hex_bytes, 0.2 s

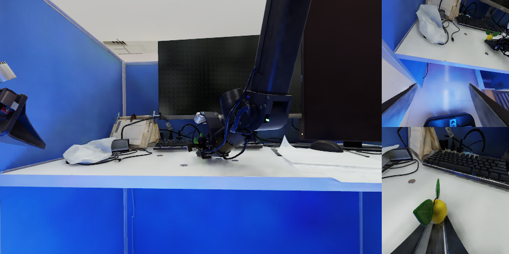R 34 83 517, -47 43 78, 86 1 51, 17. L -264 34 253, 18 55 81, 97 -23 -5, 88. Camera 94, 0 0 100, 100 1 0

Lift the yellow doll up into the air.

8578057D682E7F97E9FFF85481D80579B80385067A
